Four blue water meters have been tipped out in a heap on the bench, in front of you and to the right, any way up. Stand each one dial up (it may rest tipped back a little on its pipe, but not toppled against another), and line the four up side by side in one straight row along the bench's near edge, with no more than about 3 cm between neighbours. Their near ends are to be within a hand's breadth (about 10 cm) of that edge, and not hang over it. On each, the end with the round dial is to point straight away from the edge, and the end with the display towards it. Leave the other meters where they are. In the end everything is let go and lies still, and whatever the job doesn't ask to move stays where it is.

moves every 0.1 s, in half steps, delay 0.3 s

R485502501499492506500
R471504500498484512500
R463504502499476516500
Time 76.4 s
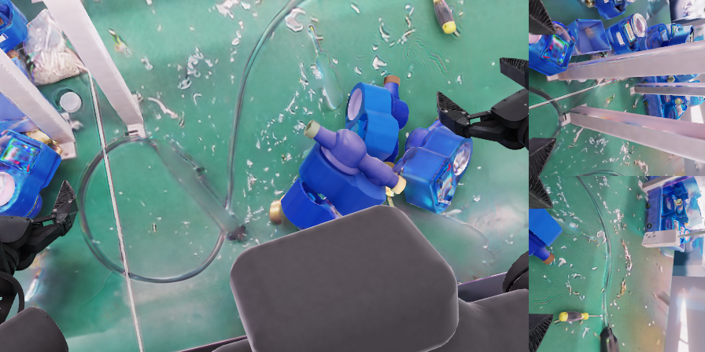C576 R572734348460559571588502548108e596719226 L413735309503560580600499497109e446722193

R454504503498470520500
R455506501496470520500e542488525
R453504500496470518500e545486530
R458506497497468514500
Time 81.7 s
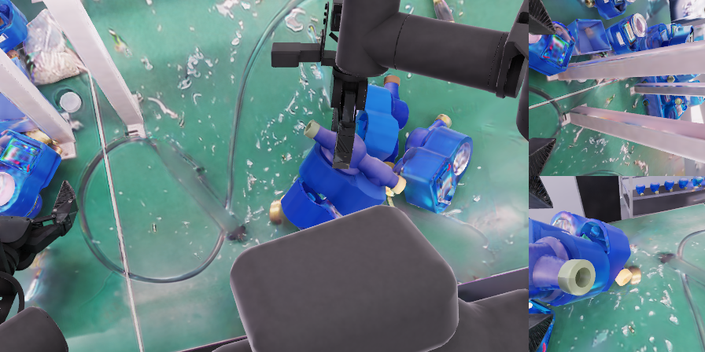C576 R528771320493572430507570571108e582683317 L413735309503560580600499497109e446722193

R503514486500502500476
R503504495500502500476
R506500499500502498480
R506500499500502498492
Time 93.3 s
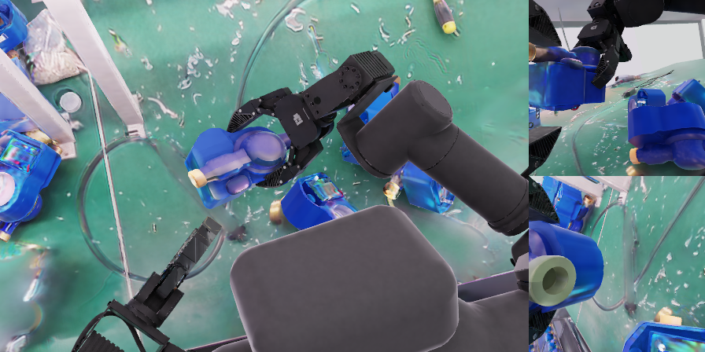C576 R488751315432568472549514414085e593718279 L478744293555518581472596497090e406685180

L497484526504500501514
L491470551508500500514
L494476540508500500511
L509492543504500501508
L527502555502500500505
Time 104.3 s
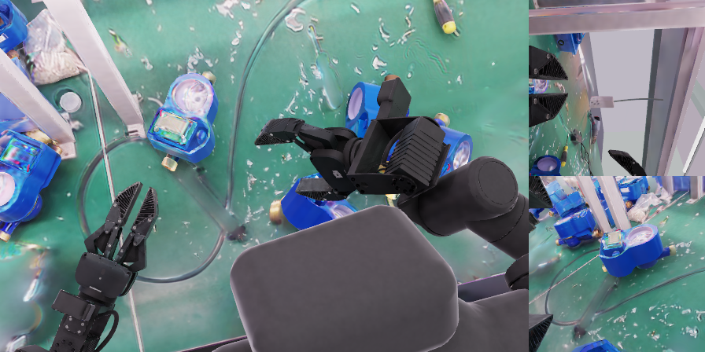C576 R498743313429568515557569455108e614713257 L452740304540492591592504460021e407696189

R487510501527484479500 L460496486496498501534
R487510501525482479500 L460498486494496501524
R489512502525484477500 L456498485494496501533
R487512503527484479500 L455494482496498501524e484466497
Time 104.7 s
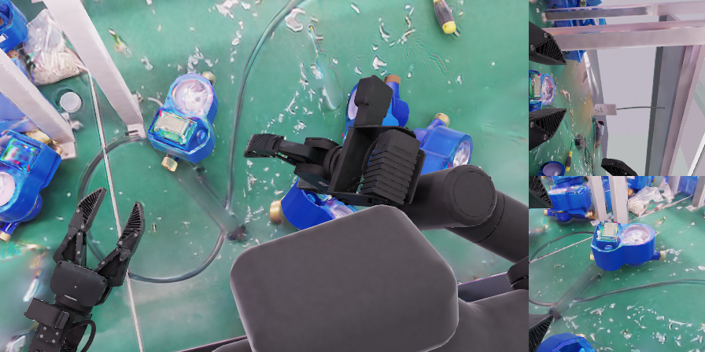C576 R497747314439576523572565476108e610714263 L444738301539494592592503462057e403690189

R486510499524484481500 L443496478493498503528e480458500
R491510502523488480500 L432496476491496502518
R492506500515490487500 L447498479493496503511
R492506500515490489500 L450500477491496502500
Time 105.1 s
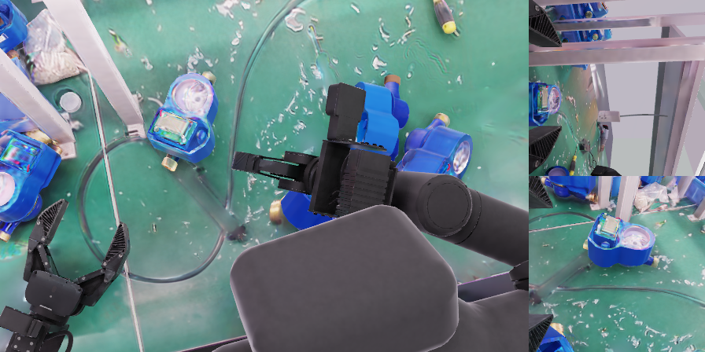C576 R495750314449580531584554497108e606716268 L435737298537498593593502463093e399682189

R495508505517490485500 L435498476491496502500
R492508500517490485500 L434498476491498502500
R491508502522488482500 L462502484493498503500
R489512502525486479500 L491504492
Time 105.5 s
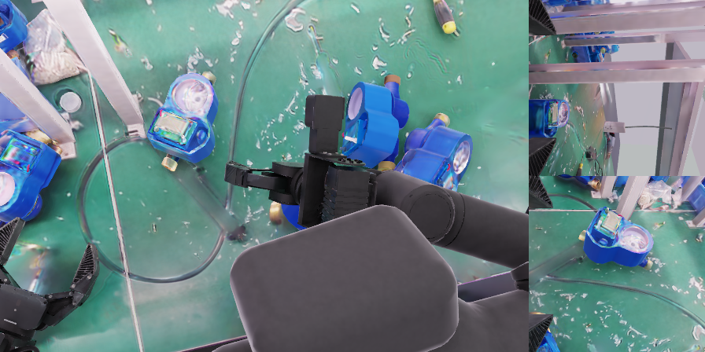C576 R494752315456581538589544510108e602717270 L423736293534503594594501466108e393673193

R487512501525484479500 Le504502491
R487512501525484477500 Le507504487
R489512504527486477494 L496500501
R487512501527484479494e472512498
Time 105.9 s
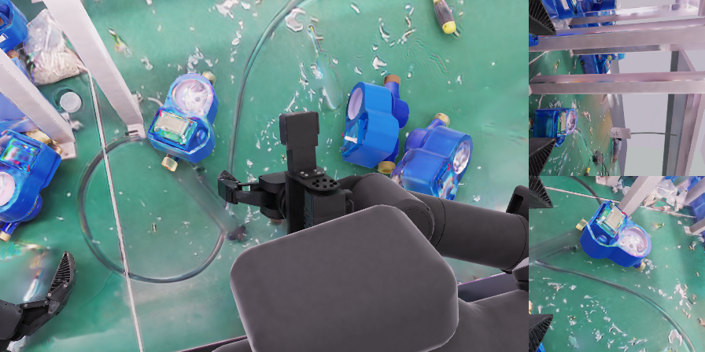C576 R493755315463580548593528524108e598718273 L416736291533507594594501467108e390668198

R490514500525484477492e473512492
R492516500525486477495
R490514500525486479495
R489512502525484477500
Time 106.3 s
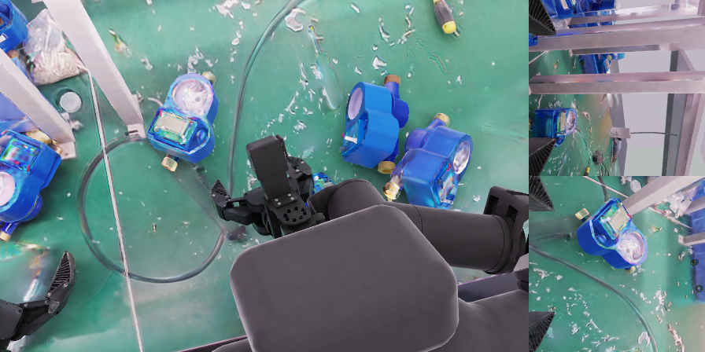C576 R491757316471574560592506538103e592720274 L416736291533507594594501467108e390668197

R487512501527484477495e475514483
R489512504527484479500e475516472
R491518494523486478494
R492516498525486477500
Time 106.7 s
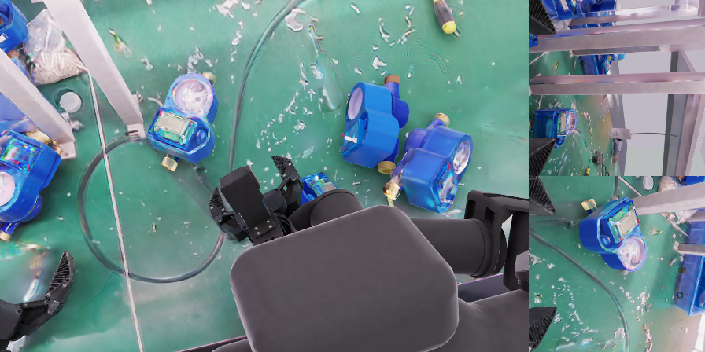C576 R490760317476566571586482547098e587721275 L416736291533507594594501467108e390668196

R488512500525484477495
R489510504527484477500e480510477
R489510504527486479495e482512470
R491522492523488478500
